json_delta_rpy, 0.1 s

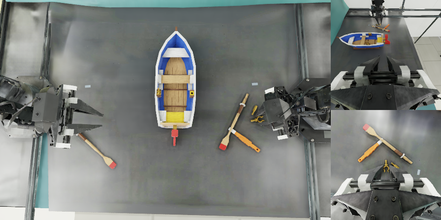R -29 -280 15, -10 47 -87, 98 21 0, 20. L -63 189 177, -3 -85 -53, -100 3 0, 22. Camera -149 -8 816, 18 3 -98, 2 -100 -3

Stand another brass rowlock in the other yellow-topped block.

{"right": {"position": {"x": 0.0, "y": -0.3, "z": 3.0}, "grip": 0.00}, "left": {"grip": 0.29}}
